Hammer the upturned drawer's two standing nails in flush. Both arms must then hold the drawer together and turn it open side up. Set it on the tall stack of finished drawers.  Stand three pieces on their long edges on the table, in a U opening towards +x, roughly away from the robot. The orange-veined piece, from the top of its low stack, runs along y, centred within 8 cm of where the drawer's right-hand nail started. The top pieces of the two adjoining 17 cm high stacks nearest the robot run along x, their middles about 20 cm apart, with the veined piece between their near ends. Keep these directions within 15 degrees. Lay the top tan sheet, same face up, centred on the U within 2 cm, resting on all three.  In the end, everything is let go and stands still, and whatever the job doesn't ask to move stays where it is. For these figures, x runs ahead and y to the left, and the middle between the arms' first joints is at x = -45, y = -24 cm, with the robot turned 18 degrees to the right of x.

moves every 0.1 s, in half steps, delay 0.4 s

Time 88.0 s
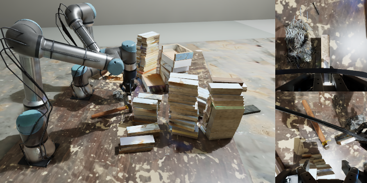C531 R495659514501599516519484597079 L489698567500600500599500511028

R509496469482506502500 L502472501
R509490469487504501500 L502466501
R509484469491502501500 L502464501
R510478467 L500460500
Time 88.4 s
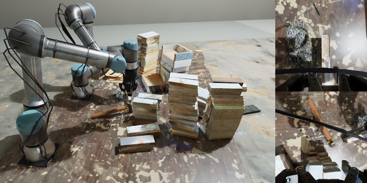C531 R496659510500600506522494597079 L488697567499600500599501512044

R511472466 L500456500
R511470466 L500458500
R512470468 L500462500
R509478476 L500472500
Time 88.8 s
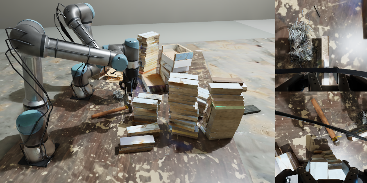C531 R497658507500600501523499597079 L488694567499600500599501512044

R506486483 L502480501
R504492491 L502488501
R502494494 L502494501
R501496496 L502496501
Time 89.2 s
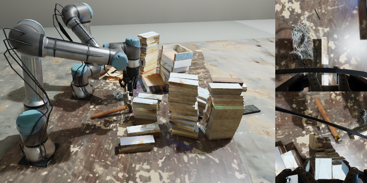C531 R498655503500600500523500597079 L488689568499600500599501512044

R501496496
hold
hold
hold
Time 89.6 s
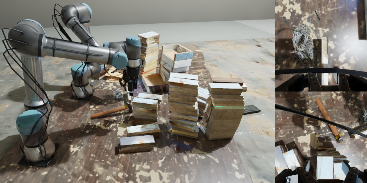C531 R499654502500600500523500597079 L488687568499600500599500512044

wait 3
R499510502 L500498500497496501500
R499518502 L504496501497492503500
R500528504 L507488503491482507500
R498538506 L512484507488472510500
R500544506 L516478508484464513500
R498548506 L520476510483458517500
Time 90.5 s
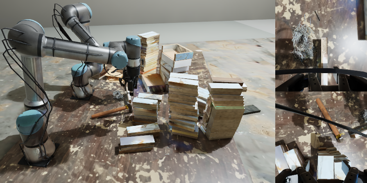C531 R499654502500600500523500597079 L489687568500600500599500513044

R498550506 L522472510480454518500
R498552506 L524470511480450518500
R498552506 L526470512480450520500
R499552504 L526470512480448520500
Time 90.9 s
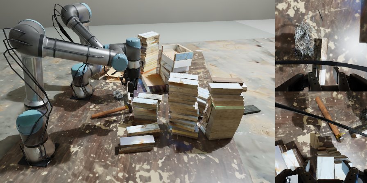C531 R499657502500600500523500597079 L490685568497600495597504522044

R499548504 L526470512480448520500
R499544502 L526470512478448519500
R497534501 L526470512478448519500
R497524501 L526468512478448519500
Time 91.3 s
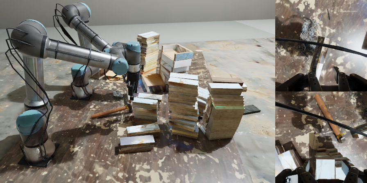C531 R499662502500600500523500597079 L493681570491599486590514541044

R497516501 L527468512478448519500
R497510501 L527468512480448520500
R497508501500500500460 L527468512480448520500
R499506502500500500460 L527470512480448520500
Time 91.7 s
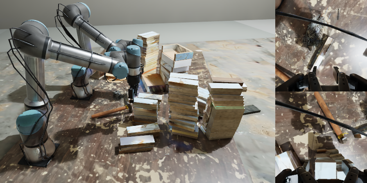C531 R499667503500600500523500597079 L496678571487596475578525557044

R499504502500500500460 L526470512478448519500
L526470512478450518500
R500500500500500500460 L520476510484460515500
R500492500500500500460 L522476510484460515500
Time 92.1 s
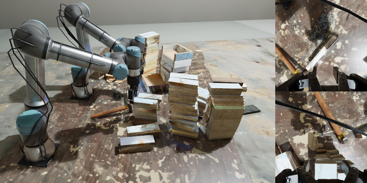C531 R499668503500600500523500597079 L499674573487592463562537570044

R500484500500500500460 L524474511483456517500
R500474500500500500460 L526470512480452518500
R500464500500500500460 L529468513478446519500
R502456501 L529466513478446519500
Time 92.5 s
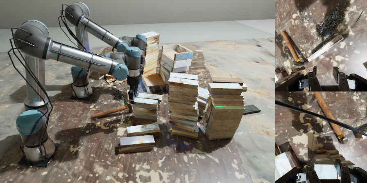C531 R499669503500600500523500597052 L502670574489588453543547577044

R502452501 L529468513478446519500
R502458501 L524474511482458515500
R502466501 L517482506487470512500
R501474498 L511490504491482507500
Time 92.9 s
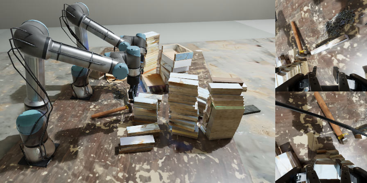C531 R499667503500600500523500597052 L505666576493583445524555580044

R501480498 L506494502494488504500
R501482498 L504498501497492503500
R503484499 L504498501497494503500
R503484499
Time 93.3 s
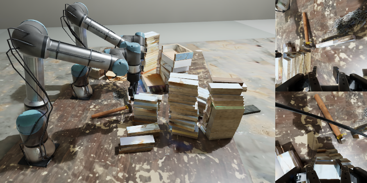C531 R499663503500600500523500597052 L508663577498578438506562578044

R503488499
R503490499
R503492499
R503492499
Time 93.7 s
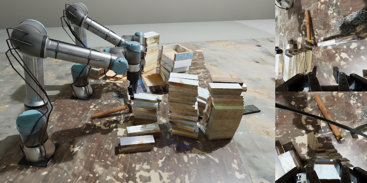C531 R498661503499600500523500597052 L509662577500577436501564577044

R501492498
R500494500
hold
hold
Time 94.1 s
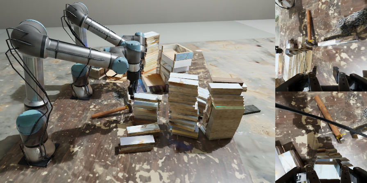C531 R499661503500600500523500597052 L509662577500576436500564576044

hold
hold
hold
R500496534508500495490
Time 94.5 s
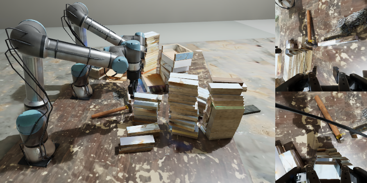C531 R499660503500600500523500597052 L509662577500576436500564576044

R497476610528498483490
R489452684548496473490
R480442702554496471490
R480450663544496478490
R483464609529496485490
R488478562518498492490
R493490530508500496490
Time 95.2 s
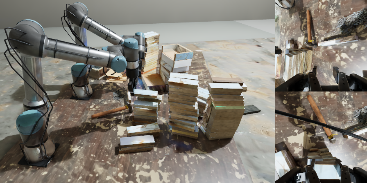C531 R499657513506599509522490597052 L509662577500576436500564576044

R497496514
R497500507
hold
hold
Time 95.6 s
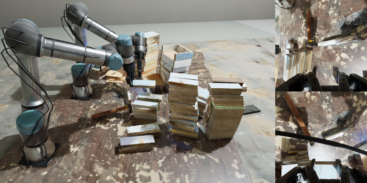C531 R497652529513596524519474595052 L509662577500577436500564577044

hold
hold
hold
hold
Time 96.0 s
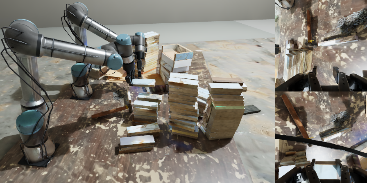C531 R496652530514596525520473594052 L509662577500577436500564577044

hold
R503508510504498500490
R509526540515494499490
R513550584530490500490
R514572629547484500490
R508588667561478502490
R492594687572472501490
R477590688578468502490
R460576671577468501490
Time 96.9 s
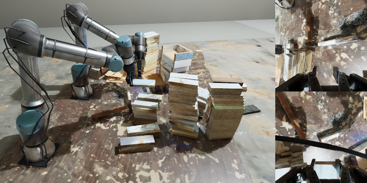C531 R497655535513594530518468593052 L509662577500577436500564577044

R451560642568470500490
R455540603552476498490
R465524566535484498490
R478512537522490500490
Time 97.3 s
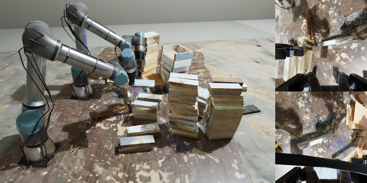C531 R497666556508582556509443582052 L509662577500577436500564577044

R487506519511494500490
R494502511506498500490
R496502505
hold
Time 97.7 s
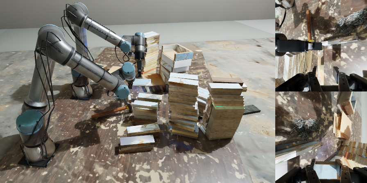C531 R492672570501566575501425566052 L509662577500577436500564577044

hold
hold
hold
hold
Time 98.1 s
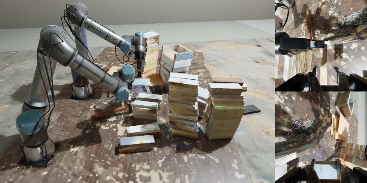C531 R491672571500564577500423564052 L509662577500577436500564577044

hold
L500504496
L499510491
L499518485
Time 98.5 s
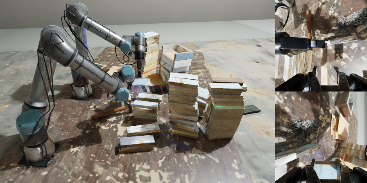C531 R491672571500564577500423564052 L509662577500576436500564576044

L501524479
L501530475
L502532473
L500534472
L500534472
L499532474
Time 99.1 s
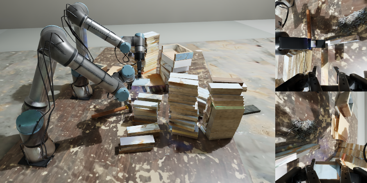C531 R491673571500564577501423564052 L509664576500577436501564577044

L500530477
L500522483
L500516489
L500510494500500500460
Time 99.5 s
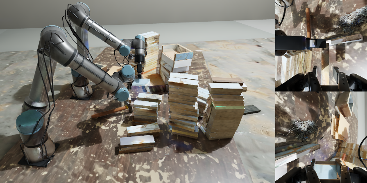C531 R491673571500564577501423564052 L509668572500576436501564576044

L500506496500500500460
L501502498500500500460
hold
L500500500500500500463
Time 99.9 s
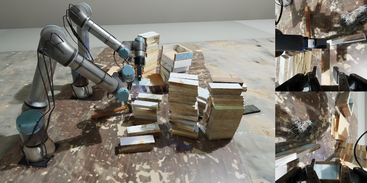C531 R491672571500564577501423564052 L509670570500576436501564576044

L499498502500500500478
R500500500500500500523 L499498502500500500480
R500500500500500500523 L499498502500500500480
R500500500500500500523 L499498502500500500480
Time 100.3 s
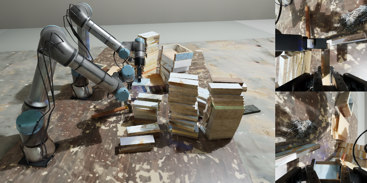C531 R491672571501564577501423564052 L509671570500576436501564576021

R500500500500500500523
R500494494500500500522
R500490487500500500506
R501482479
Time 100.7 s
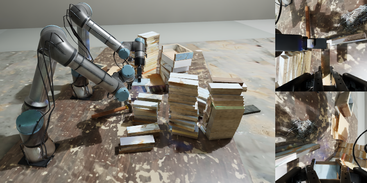C531 R491672571501564577500423564052 L509671570500576436501564576020

R500480472
R500476466497500501500 L500502504504498500490
R501476462 L498504510510498502490
R505476459493500502500 L496510522519496501490
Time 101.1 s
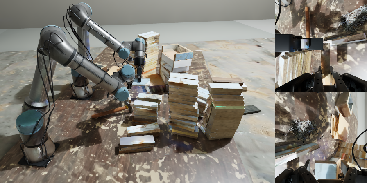C531 R491671571501564577500423564074 L509671570500576436500564576020

R507478458493500502500 L493514531527496502490
R510480457490502503500 L490516539533496502490
R512482457489502502500 L488518543537496503490
R514482456487502501500 L487518546537496503490
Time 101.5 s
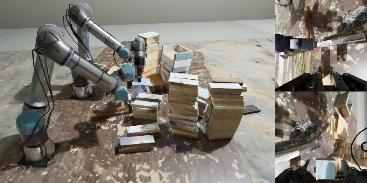C531 R492668567501564577500423564075 L509671571500577437500563577020

R514484456487504501500 L487520546540496502490
R514484456487504501500 L486518548540494502490
R515484454487504501500 L486518548540494502490
R515484454487502501500 L486518548540494502490
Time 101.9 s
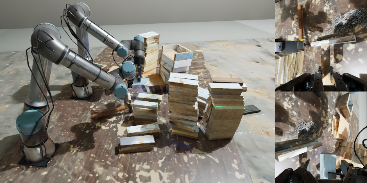C531 R493666562500567574501426567075 L508672575501585447498553585020

R515484454487502501500 L486518548540494502490
R515484454487502501500 L486520548540494502490
R515484454485504501500 L486520548540496502490
R517484455485504501500 L486520548540496502490
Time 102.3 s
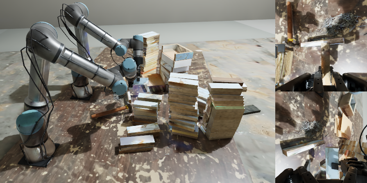C531 R494664557501571571502429571075 L507674581501592462496538592020

R517486455484504503500 L486518548540496502490
R517486455482504502500 L488522544537496503490
R515488454480504503500 L487524540533496502490
R515490454478504502500 L490532533527496502490
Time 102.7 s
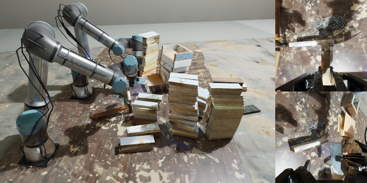C531 R496662552501575566503434575075 L505676587501597477494523597020

R515492454478504502500 L491538524521496501490
R514494456478504502500 L494544515513498500490
R513496460478506502500 L497550507508498501490
R509498469482504502500 L499540504
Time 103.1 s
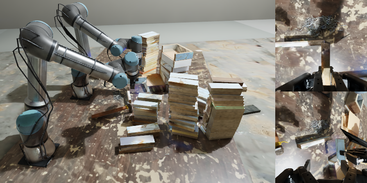C531 R498660547502579561505439579075 L504679592501600493492507599020

R508500473482504502500 L497542501
R507500475482504502500 L497542501
R508500473480504503500 L498546499
R509500471480504503500 L498550499
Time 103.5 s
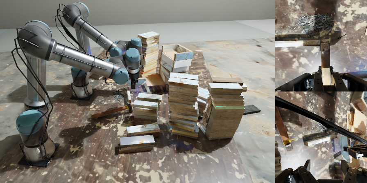C531 R500659542502585553507447584075 L503683594501600499491501600020

R509502471478504502500 L498552499
R509502469478506502500 L498554499
R509504469477506504500 L498554499
R509504469477506504500 L498552499
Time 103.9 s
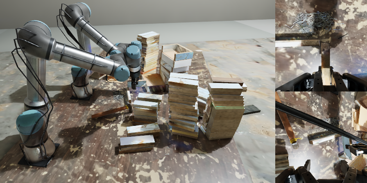C531 R501659538502588547509453588075 L503688595500600500490500600020

R509504469477506504500 L498544499
R509504469477504504500 L498536499
R509504469476504502500 L498528499
R509504469476504502500 L498522499
